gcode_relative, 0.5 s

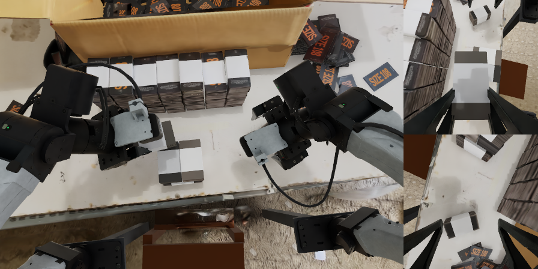R 232 -152 97, 7 29 -95, 91 37 18, 97. L 239 117 168, 8 -53 -84, -99 -16 1, 46. Camera 115 10 707, 22 -2 -97, -11 -99 0

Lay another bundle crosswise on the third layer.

T1 G91 G1 X3.5 Y-31.5 Z-16.9 A-2.9 B-1.7 C5.1 S98.2
T2 G91 G1 X-9.2 Y-28.3 Z-10.2 A-1.3 B-0.5 C-6.2 S33.4
